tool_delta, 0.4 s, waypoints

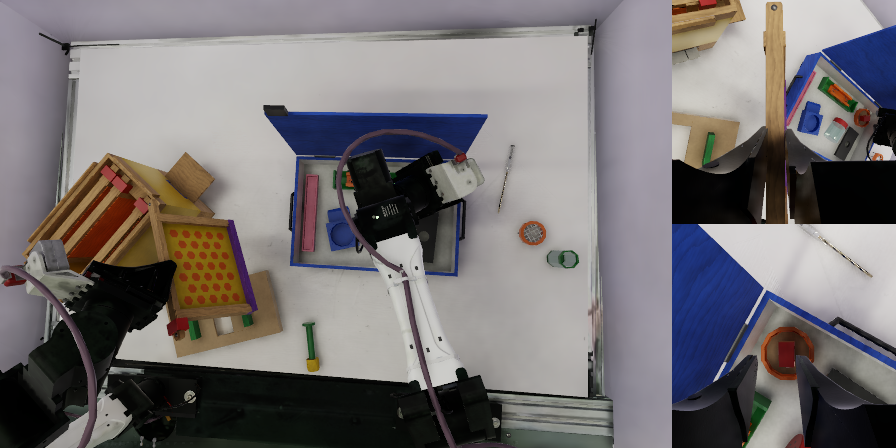R 71 788 119, 65 63 41, 45 12 -89, 33. L -328 579 -30, -3 66 75, 77 -46 44, 14. Camera 896, -13 99 5, 99 13 0

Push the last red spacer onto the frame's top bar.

R486509517496500497499 L500500500500500500486
